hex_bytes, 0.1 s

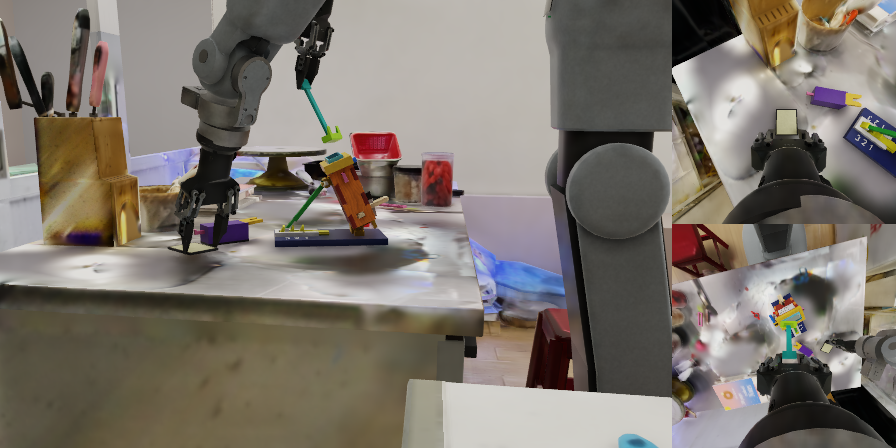R -58 -49 1181, -19 98 6, -37 -2 -93, 34. L -217 212 992, -24 94 24, 70 0 71, 53. Camera 236, 0 18 98, 100 0 0

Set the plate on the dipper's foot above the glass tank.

800800800800800800FFF83880074280781382ADF7
